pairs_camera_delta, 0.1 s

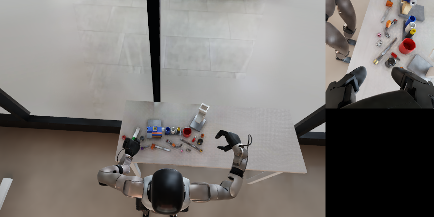R 314 191 1112, -64 33 69, -13 -93 33, 41, tips -13 58 129, -14 108 127, -47 42 59. L -204 218 1232, -41 -17 90, 73 -65 21, 12, tips 4 75 122, 6 93 128, 45 42 56. Camera 1254, 1 -48 -88

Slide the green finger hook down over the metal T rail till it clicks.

R: position x=+0 y=+0 z=+0 rotation rx=+0.0 ry=+0.0 rz=-0.1 grip=-2 index index_x=+0 index_y=+1 index_z=+0 | L: position x=+7 y=+18 z=-8 rotation rx=+6.8 ry=-2.8 rz=+8.4 grip=-12 index index_x=+0 index_y=+0 index_z=+0
